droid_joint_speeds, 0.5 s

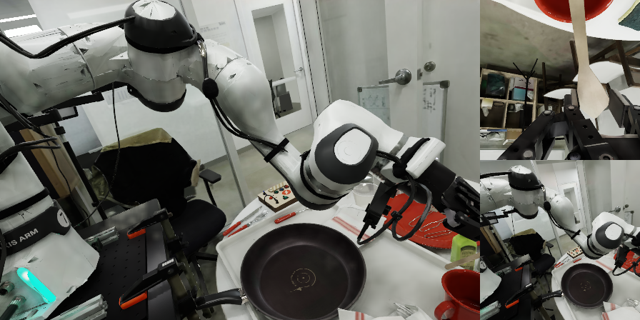R joints 22 82 -48 -93 11 182 70, 690 -325 199, 33 -65 -68, 89 45 0, 36. Camera 259 -473 548, 28 90 -34, 89 -38 -27

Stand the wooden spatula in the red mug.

[-0.06, 0.31, -0.21, 0.33, -1.19, -0.12, 1.45, 0.99]
